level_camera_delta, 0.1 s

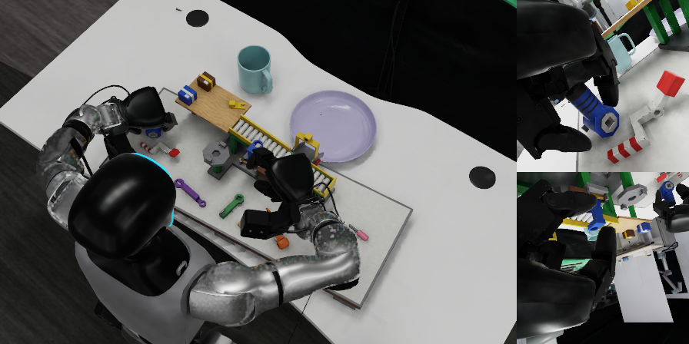R -4 1203 694, -59 69 43, -34 -69 64, 25, tips -9 68 131, -8 104 129, -48 45 62. L -230 1318 879, -6 92 38, -99 0 -14, 43, tips 4 -61 133, 4 -110 132, -40 -46 63. Camera 1383, 0 86 50, 100 0 0

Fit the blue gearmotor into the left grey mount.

R500500500500500500497t500500500i500501500 L500506499500501501492t500500500i500500500
